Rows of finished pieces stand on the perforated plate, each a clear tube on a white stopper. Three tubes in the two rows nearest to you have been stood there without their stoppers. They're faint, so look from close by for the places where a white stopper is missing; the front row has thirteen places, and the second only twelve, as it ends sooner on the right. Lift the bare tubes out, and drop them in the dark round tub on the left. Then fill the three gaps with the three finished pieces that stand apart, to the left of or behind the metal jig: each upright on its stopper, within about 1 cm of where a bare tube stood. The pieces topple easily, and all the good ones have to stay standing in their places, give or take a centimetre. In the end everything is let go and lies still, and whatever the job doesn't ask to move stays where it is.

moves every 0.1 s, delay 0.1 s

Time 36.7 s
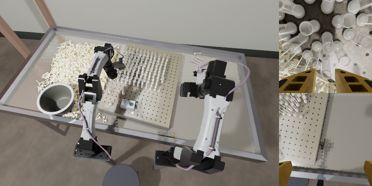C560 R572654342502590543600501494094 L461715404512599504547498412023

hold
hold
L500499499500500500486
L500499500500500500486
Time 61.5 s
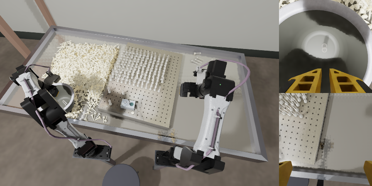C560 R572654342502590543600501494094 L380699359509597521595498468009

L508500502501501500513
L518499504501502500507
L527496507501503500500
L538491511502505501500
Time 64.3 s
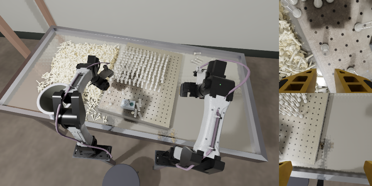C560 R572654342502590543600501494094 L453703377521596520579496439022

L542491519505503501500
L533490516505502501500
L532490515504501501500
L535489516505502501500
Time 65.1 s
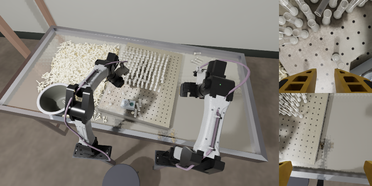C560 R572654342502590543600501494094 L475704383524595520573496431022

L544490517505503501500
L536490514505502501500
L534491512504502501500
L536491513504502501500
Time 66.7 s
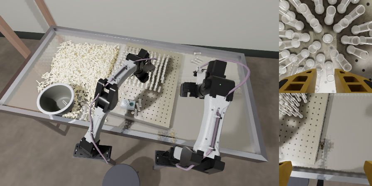C560 R572654342502590543600501494094 L514708396526595518561498421022

L513497504503499501500
L513497503503499501500
L513498502502500502500
L513499502
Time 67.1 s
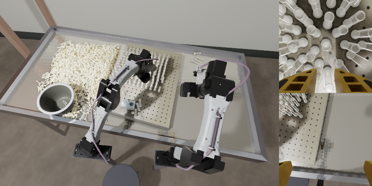C560 R572654342502590543600501494094 L517710397526595518561498421022

L511497503503500502500
L508495502503499501500
L506493501503499501500
L506492501503499501500
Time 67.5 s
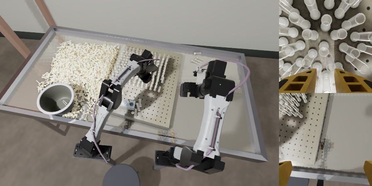C560 R572654342502590543600501494094 L518711397525595516561497421022

L506492501503499501500
L506492501504500501500
L505494501503500501500
L503497500
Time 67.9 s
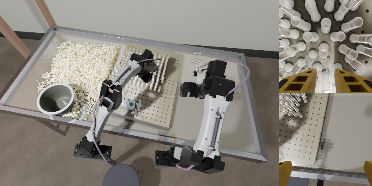C560 R572654342502590543600501494094 L519710397525595518561499421022

L501497502
hold
hold
hold
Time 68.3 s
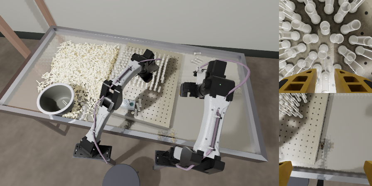C560 R572654342502590543600501494094 L520709398524595519561501421022

hold
L501502498
L503504496499501501500
L502505496
L502507496
L501509497498501501500
L500509498
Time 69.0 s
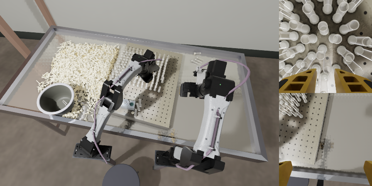C560 R572654342502590543600501494094 L520710397524595519561501421022

L500511498
L500509498
L500507498498500501500
L500509497
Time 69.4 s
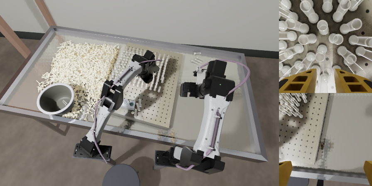C560 R572654342502590543600501494094 L520712397523595518561500421022

L500509498
L500507498
L501504499
L501503498
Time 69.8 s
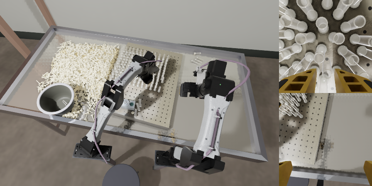C560 R572654342502590543600501494094 L520714397523596517561500421022

L500503499
L500503498
L501503498
L500503498
L500504498
L499504498
L500503498
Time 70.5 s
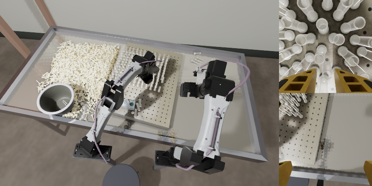C560 R572654342502590543600501494094 L520714397523596517561500421022

L500502498
hold
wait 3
L499501499
L500501500
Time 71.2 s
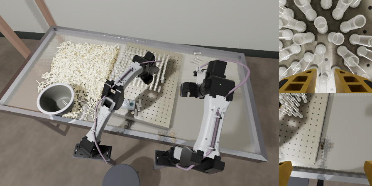C560 R572654342502590543600501494094 L520715397522596517561499421022

L500500500
L501497501
L500497501
L501497501
L501498501
L501498501
L500498501
L500498501
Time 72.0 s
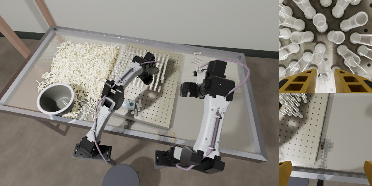C560 R572654342502590543600501494094 L520715396522596516561499421022

hold
hold
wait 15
L501498500500500500487
L500499500500500500487
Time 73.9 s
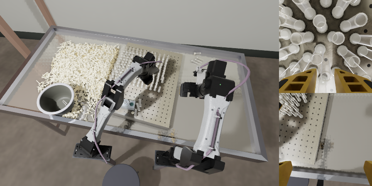C560 R572654342502590543600501494094 L520715396522596516561499421019

L500498500500500500494
hold
hold
L501498501
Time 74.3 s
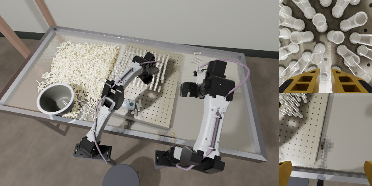C560 R572654342502590543600501494094 L520715396522596516561499421013

hold
hold
L500503500
L500503499
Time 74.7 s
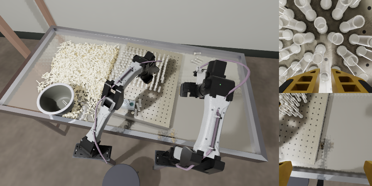C560 R572654342502590543600501494094 L520714397523596517561499421013

L500503500
L500503500
L500503500
L500505500
L499505499
L499505499
L499505499
L500505499
L500505499
L499505499
L499504499
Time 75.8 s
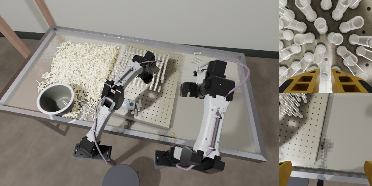C560 R572654342502590543600501494094 L520714397523596517561500421013

L499504499
L499503499
L499502499
hold
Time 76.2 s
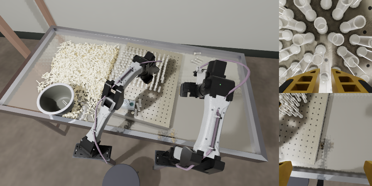C560 R572654342502590543600501494094 L520714397523596517561499421013

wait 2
L500497499
L500493500501500499500
L501483501503500498500
L501474502505500497500
